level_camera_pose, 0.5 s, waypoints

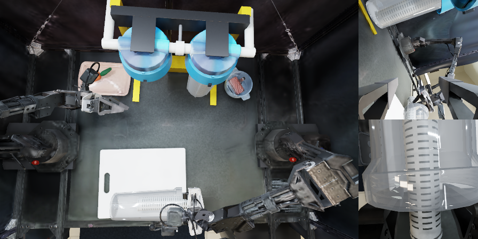R 61 803 -217, -35 94 0, -2 0 100, 59. L -157 666 133, 99 2 -14, -3 -95 -31, 60. Camera 856, 5 99 14, 100 -5 0
R515701196465594500498500600059 L461666283599502486497405469060

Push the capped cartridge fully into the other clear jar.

R517698196466594500498499600061 L460666290599502485503400506061
